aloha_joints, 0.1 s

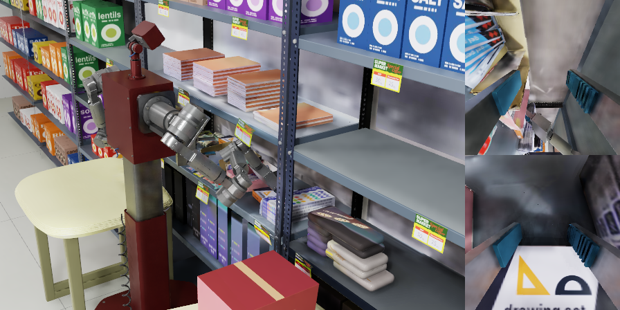R joints 137 -77 20 87 13 -84 -105, 494 -254 29, 58 -9 -81, -16 -99 0, 62. L joints 73 72 148 103 60 -43 9, 396 119 136, 96 -29 0, 0 1 100, 61. Camera -848 -1966 1091, 50 78 -38, 84 -54 0
[1.280, 1.262, 2.581, 1.793, 1.039, -0.744, 0.156, 0.83, 2.389, -1.344, 0.341, 1.510, 0.234, -1.461, -1.827, 0.83]

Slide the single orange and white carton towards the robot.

[1.280, 1.262, 2.581, 1.793, 1.039, -0.744, 0.156, 0.83, 2.358, -1.354, 0.339, 1.547, 0.194, -1.517, -1.775, 0.83]
